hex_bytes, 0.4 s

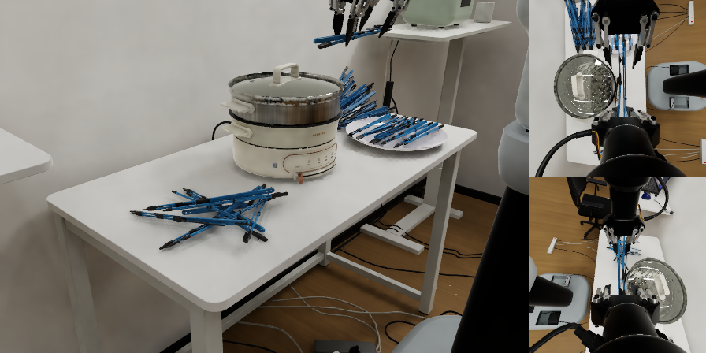R 238 124 1098, -45 85 -27, -73 -17 66, 52. L 163 135 1019, -7 98 18, 74 17 -65, 23. Camera 483, 0 40 92, 100 0 0

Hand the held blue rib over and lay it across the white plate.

8647FF82E8008008006C48457F67987FC804805FFF
